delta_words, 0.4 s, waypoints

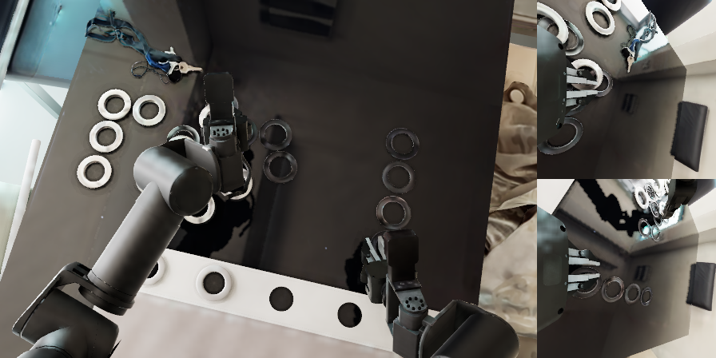R 197 944 119, -8 74 67, 99 -1 13, 18. L -80 945 378, -4 75 66, 100 -1 6, 13. Camera 968, 0 97 25, 100 0 0

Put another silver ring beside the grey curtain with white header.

R near 1 tipaway 0 close 1 L left 3 up 2 away 2 tipleft 1 close 13
